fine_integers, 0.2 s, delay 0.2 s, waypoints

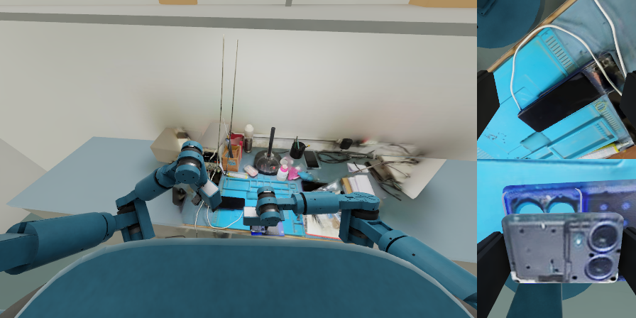R 331 -77 28, 0 0 -100, -1 -100 0, 61. L 371 136 176, 0 0 -100, 68 73 0, 72. Base. Head 0 48. Camera 57 2 782, 68 2 -74, 2 -100 -1
33142,-7727,2776,-31410,208,-66,6088,37092,13595,17620,11481,29233,-49,7157,0,0,0,-1,8384

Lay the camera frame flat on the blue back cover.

33049,-7681,2228,-31442,149,7,7200,37120,13595,17583,11332,29178,-161,7160,0,0,2,1,8370
